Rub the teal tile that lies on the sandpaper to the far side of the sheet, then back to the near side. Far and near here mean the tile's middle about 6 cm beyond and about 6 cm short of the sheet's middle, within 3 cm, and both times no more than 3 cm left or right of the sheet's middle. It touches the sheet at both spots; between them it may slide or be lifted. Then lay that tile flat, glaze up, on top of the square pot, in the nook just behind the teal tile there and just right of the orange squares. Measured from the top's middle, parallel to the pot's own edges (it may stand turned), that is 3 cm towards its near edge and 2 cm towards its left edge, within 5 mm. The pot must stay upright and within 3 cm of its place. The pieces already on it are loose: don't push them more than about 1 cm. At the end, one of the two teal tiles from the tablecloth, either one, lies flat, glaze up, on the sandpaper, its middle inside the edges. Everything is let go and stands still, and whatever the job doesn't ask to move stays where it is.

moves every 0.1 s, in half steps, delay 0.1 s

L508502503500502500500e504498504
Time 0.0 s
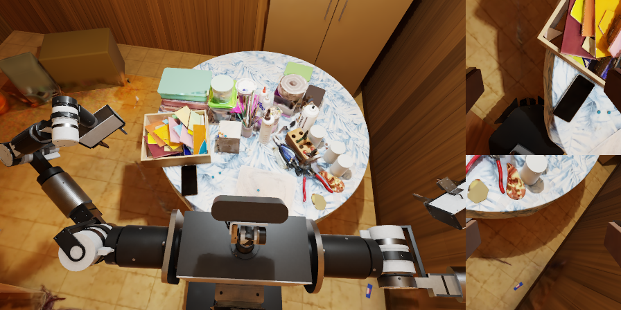C561 R645672315505582557584465542075e707657258 L393699381501597526578483560074e327676355

L529506510498510500500e515496515
L555512518496522502500e532492530
L582520524494532502500e549488541
L606530528492538503500e566486551
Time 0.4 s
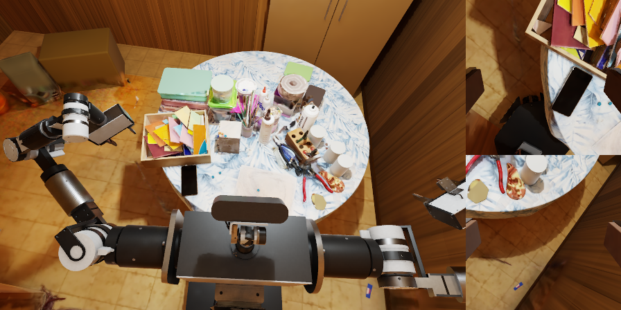C561 R645672315505582557584465542075e707657258 L406701384505597523587485547074e335675361

L626540529492544505500e582486558
L644552524492552505500e599488561
L660564518492556505500e613492560
L669574510494558504500e624494557
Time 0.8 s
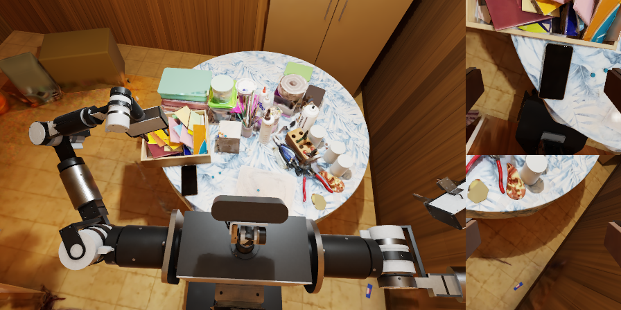C561 R645672315505582557584465542075e707657258 L438713390510598514599489511074e355672373

L674584499496562504500e636500550
L676594487498564504500e643506542
L673602473500564504500e649512531
L668606464502566504500e650518519
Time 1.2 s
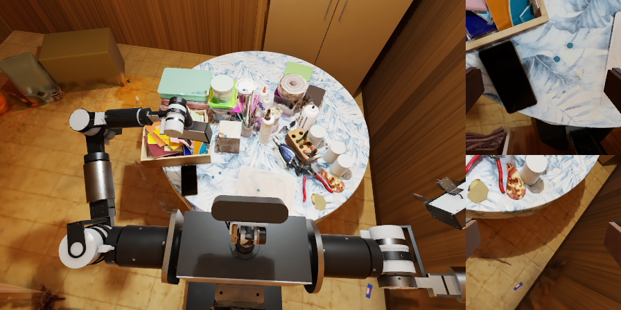C561 R645672315505582557584465542075e707657258 L477733388513599508592491462074e385673382

L659608452504564504500e647520507
L646606443506562502500e640524496
L632602438506560502500e629526487
L616594435508556501500e619524479
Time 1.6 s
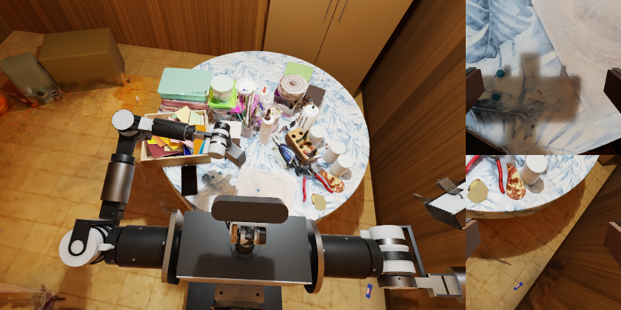C561 R645672315505582557584465542075e707657258 L507753378515599505567494426074e412677383

L602584436508550499500e603524477
L582572442508544499500e586522476
L563556451506536500500e567516477
L545540463504524500500e547512483
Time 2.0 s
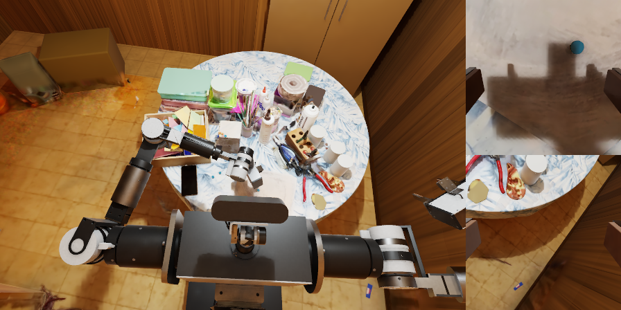C561 R645672315505582557584465542075e707657258 L530772364518598505533499406074e434682378

L524522478502514500500e525508490
L508508493e508502497
hold
hold
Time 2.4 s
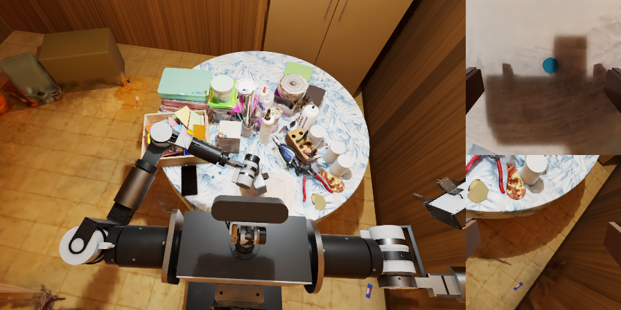C561 R645672315505582557584465542075e707657258 L533775361518598505527500404074e439684376

hold
hold
L502508498502500500460
L502516498502500500460
L502516498500500500473
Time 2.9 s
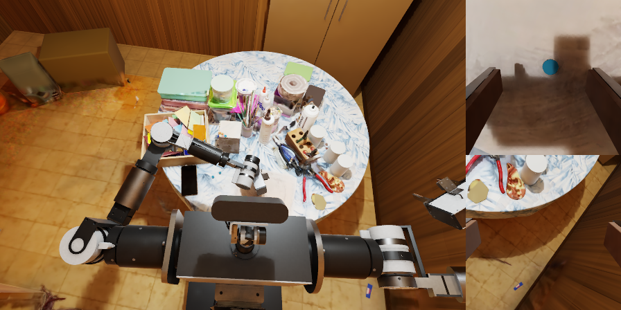C561 R645672315505582557584465542075e707657258 L533777361518598506527500404039e440684376

L502514498498500500486
L502514500500500500494
L502512500
L502510498e498524502
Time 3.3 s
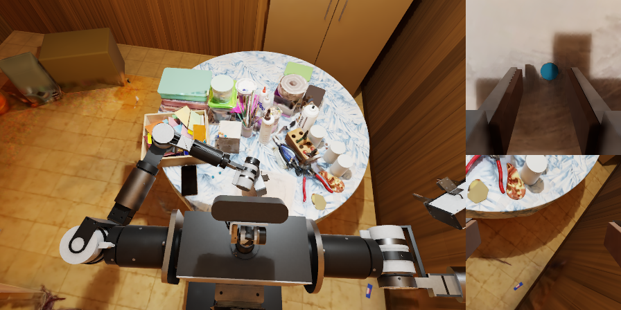C561 R645672315505582557584465542075e707657258 L534779361518598505527500404025e441686376

L502510498e498526502
L504510498
L502508500
L500508500
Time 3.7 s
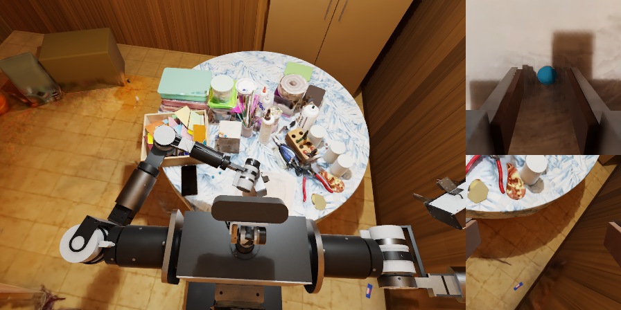C561 R645672315505582557584465542075e707657258 L534781361518598505527500404025e441690376

L500508500
L502506498
L502504498e498518502
L500504500e496520502
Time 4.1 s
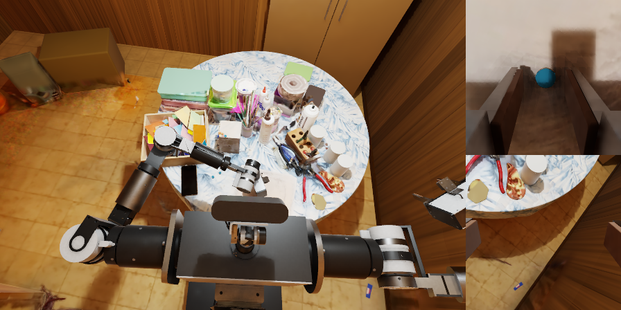C561 R645672315505582557584465542075e707657258 L535783360518598506527501404025e441691376

L502506500
L502504500
L500504500
L500504500
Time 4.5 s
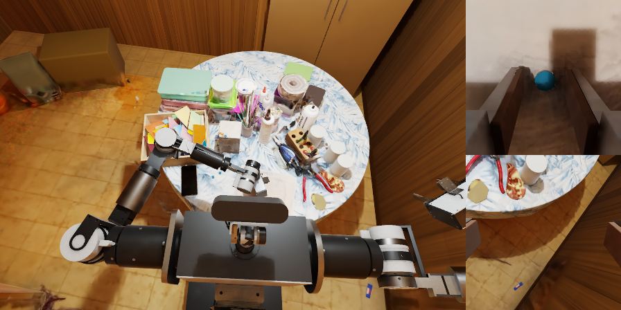C561 R645672315505582557584465542075e707657258 L535784360518598505527500404025e441693376

L500504500
L502506500
L502506500e498518500
L500504500e496520502
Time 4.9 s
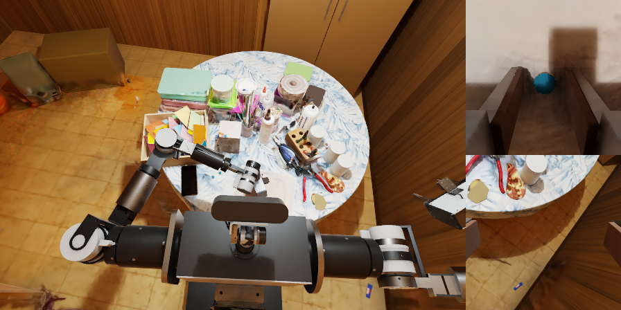C561 R645672315505582557584465542075e707657258 L535785360518598506527501404025e441694376

L502504498
hold
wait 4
L498502500500500500495
L498502500500500500495
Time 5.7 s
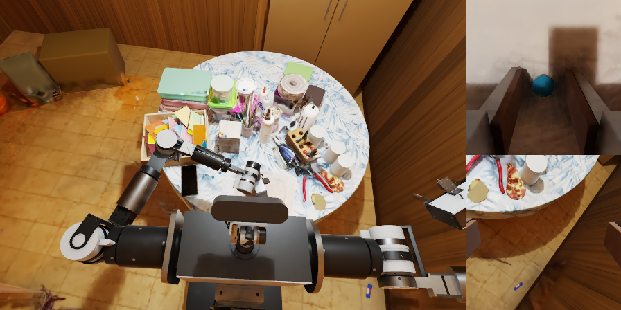C561 R645672315505582557584465542075e707657258 L535785360518598505527500404022e441696376

L500500500500500500492
L500500500500500500492
L500502500500500500493
L500500500500500500494
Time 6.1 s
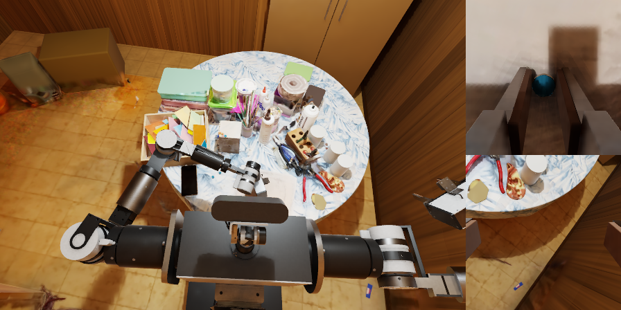C561 R645672315505582557584465542075e707657258 L535785360518598505527500404014e441697376

L500500500500500500495
L500500500500500500495
L500500500500500500495
L500500500500500500506
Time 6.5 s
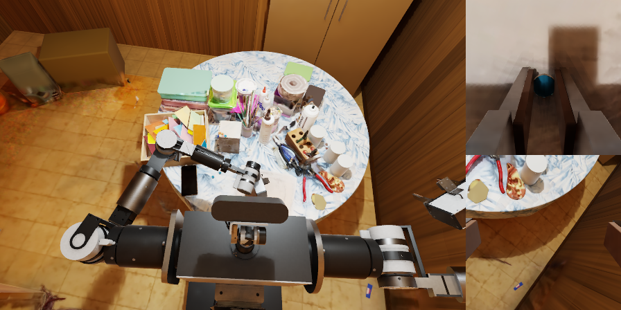C561 R645672315505582557584465542075e707657258 L535786360518598505527500404012e441697376

hold
hold
hold
L500498502
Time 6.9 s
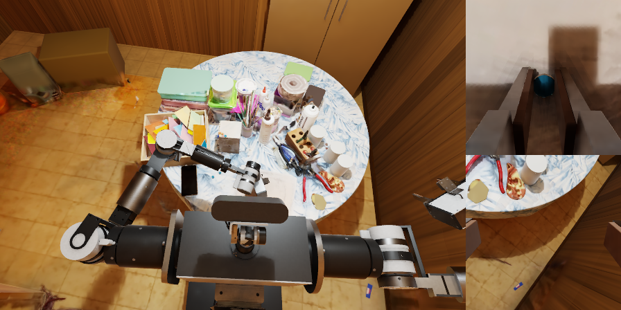C561 R645672315505582557584465542075e707657258 L535785360518598505527500404012e441697376

L502496504
L509498511
L514500521
L514500523
L516500521
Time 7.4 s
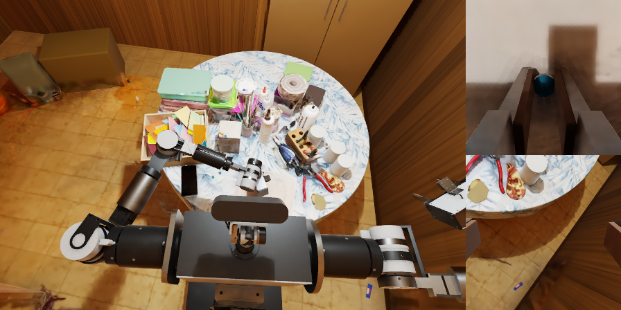C561 R645672315505582557584465542075e707657258 L537785365518598506527500404012e442697375

L513500519
L513500519e506516498
L514500521e508516495
L515500519
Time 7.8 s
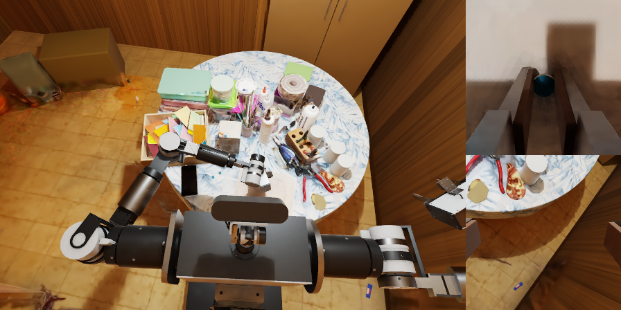C561 R645672315505582557584465542075e707657258 L540785369518598506527500404012e444699374

L516500521
L513500519
L509500511
L505502508
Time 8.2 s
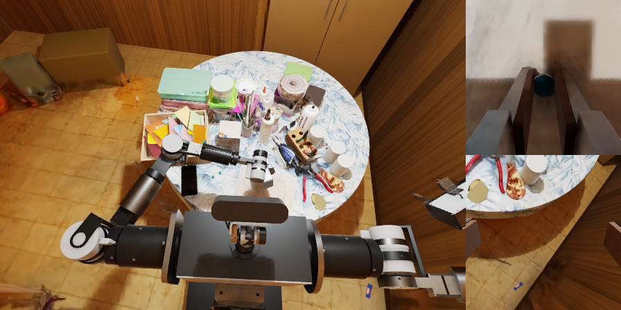C561 R645672315505582557584465542075e707657258 L543785373518598506527500404012e446700373

L502504504
L502504500
hold
hold
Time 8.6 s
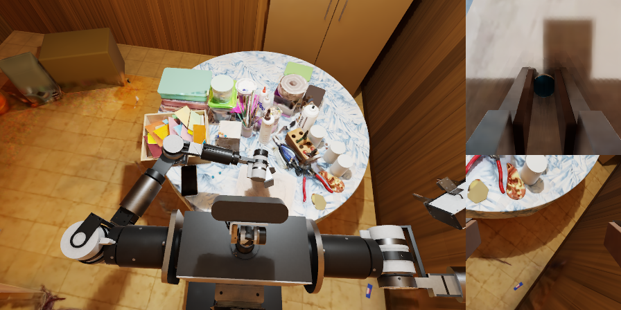C561 R645672315505582557584465542075e707657258 L544785373518598505527500404012e447700373

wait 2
L500498500
L500496500
L498496494
L497498488
L497498482
L496498476
L496500474e496508502
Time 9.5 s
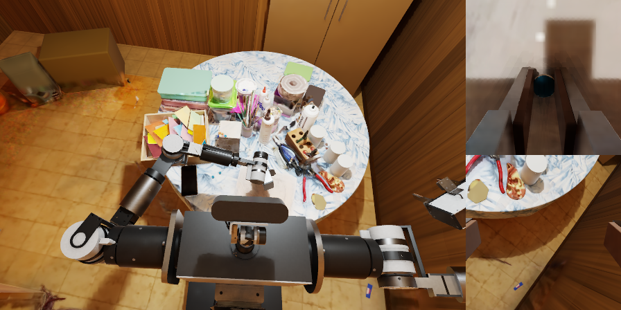C561 R645672315505582557584465542075e707657258 L543785370518598505527500404012e447700373

L494500474e496510502
L496500474
L496498474
L497498484
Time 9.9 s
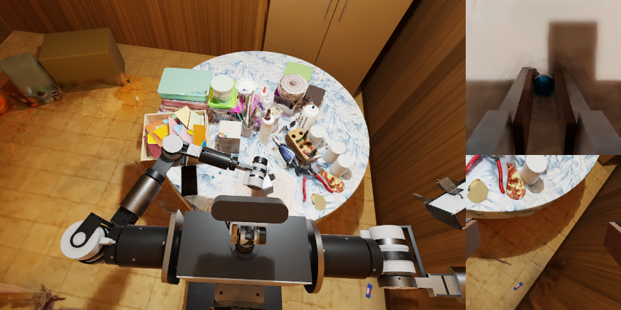C561 R645672315505582557584465542075e707657258 L542785363518598505527500404012e446701373

L497498486
L496500478
L496500474
L494498474
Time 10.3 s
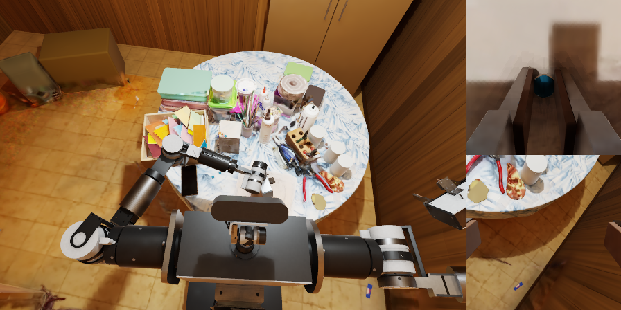C561 R645672315505582557584465542075e707657258 L541785359518598505527500404012e446700373

L494498474
L496500474
L497500484
L497498484e498512500
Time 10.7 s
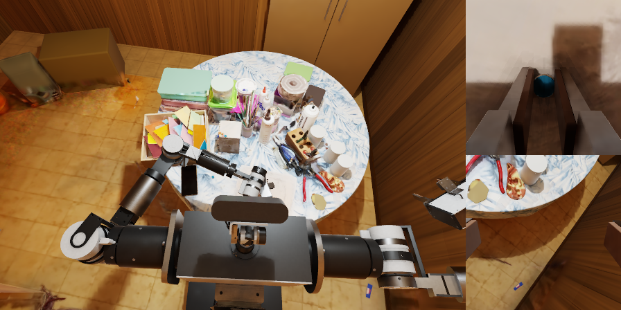C561 R645672315505582557584465542075e707657258 L540785354518598505527500404012e447700373

L496498478e500512500
L496500472
L496500474
L496500476
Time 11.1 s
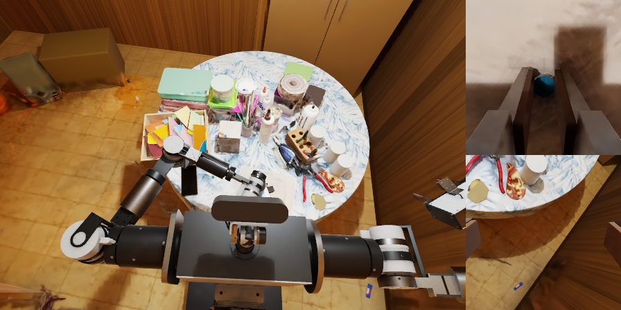C561 R645672315505582557584465542075e707657258 L539785349518598505527500404012e447702373

L496500478
L497500484
L497500488
L499500490
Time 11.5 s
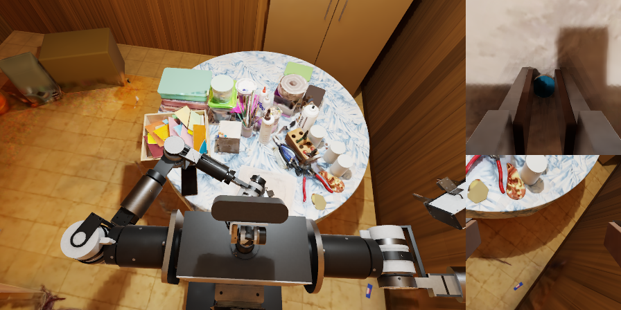C561 R645672315505582557584465542075e707657258 L539785345518598505527500404012e448702372

L500504496e498516500
L500506500e496518500
hold
hold
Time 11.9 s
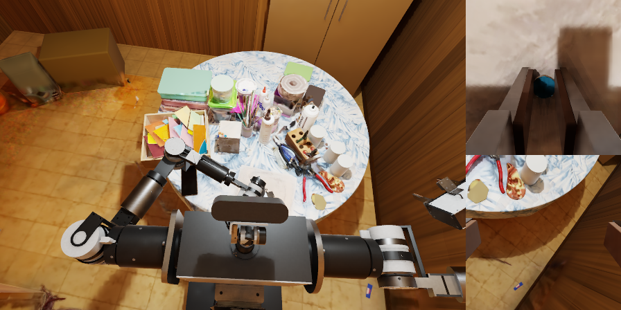C561 R645672315505582557584465542075e707657258 L539786344518598506527500404012e448704372

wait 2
L498492500
L500482500
L498476506
L497474508
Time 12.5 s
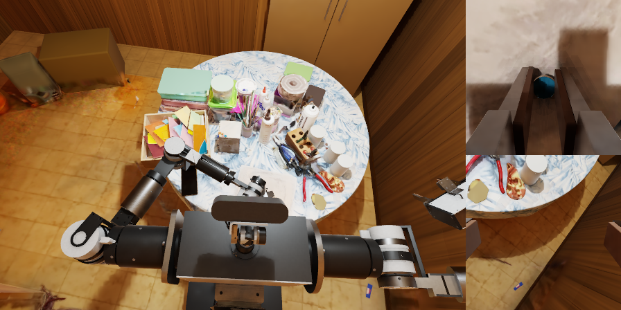C561 R645672315505582557584465542075e707657258 L538784344518598505527500404012e448702372

L497472508
L497474508
L498484506
L500496504
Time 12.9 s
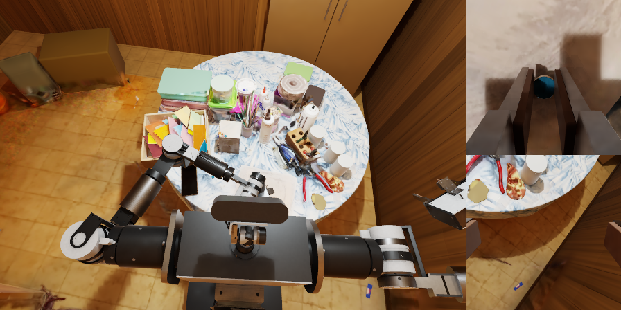C561 R645672315505582557584465542075e707657258 L538778345518598505527500404012e446699373

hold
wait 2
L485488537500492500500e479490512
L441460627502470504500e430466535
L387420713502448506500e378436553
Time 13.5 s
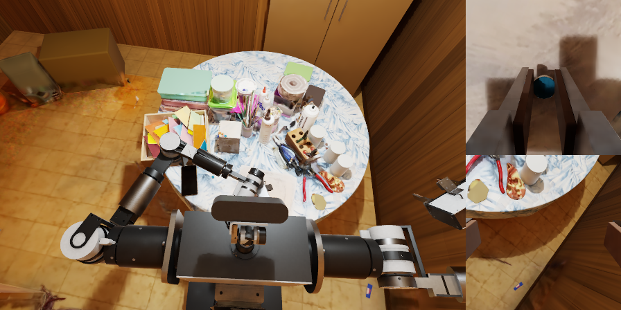C561 R645672315505582557584465542075e707657258 L532774358516598508537501407012e437695377

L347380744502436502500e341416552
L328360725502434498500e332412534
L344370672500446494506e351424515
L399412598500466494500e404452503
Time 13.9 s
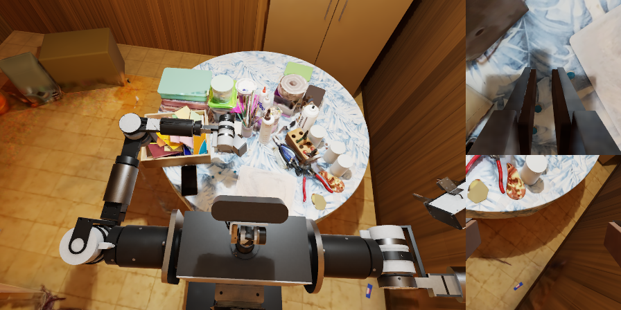C561 R645672315505582557584465542075e707657258 L501751401511598513571501430009e412682384

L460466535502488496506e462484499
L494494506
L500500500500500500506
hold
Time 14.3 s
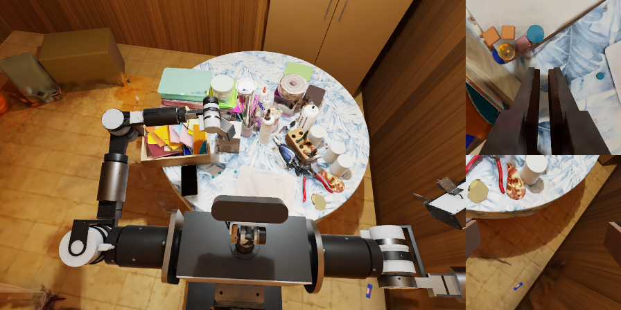C561 R645672315505582557584465542075e707657258 L492743409512598515578500437004e401676384

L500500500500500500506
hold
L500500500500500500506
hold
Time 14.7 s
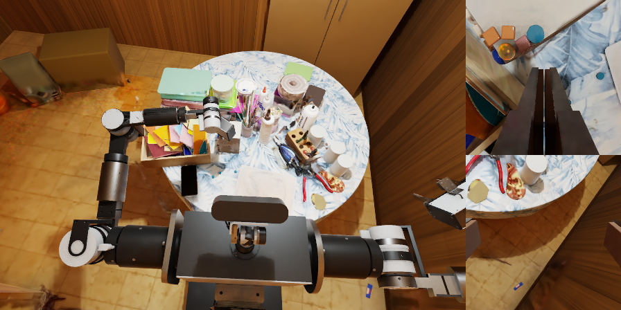C561 R645672315505582557584465542075e707657258 L492743409512598515578500437000e401676384

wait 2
L504500494498506500526
L507500487498512500526
L509500489500512500507
L507500489500510502500
